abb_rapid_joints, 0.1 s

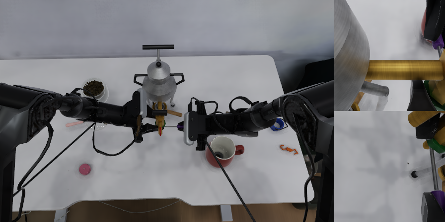R joints 18 126 -49 -60 -36 -13, 347 -68 129, 31 65 -69, 92 -3 39, 11. L joints -16 139 -70 86 -54 -28, 359 6 136, 4 -87 -49, -100 -4 0, 33. Camera -1 0 850, 49 -2 -87, -4 -100 1
T_ROB_R: MoveAbsJ [17.6,126.4,-48.7,-59.8,-35.6,-13.3], vmax, fine, tool0;
T_ROB_R: g_MoveTo 11.2;
T_ROB_L: MoveAbsJ [-15.6,139.1,-70.4,85.7,-54.0,-27.5], vmax, fine, tool0;
T_ROB_L: g_MoveTo 33.2;

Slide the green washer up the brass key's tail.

T_ROB_R: MoveAbsJ [18.1,126.5,-49.6,-59.5,-34.5,-12.8], vmax, fine, tool0;
T_ROB_R: g_MoveTo 0.0;
T_ROB_L: g_MoveTo 0.0;
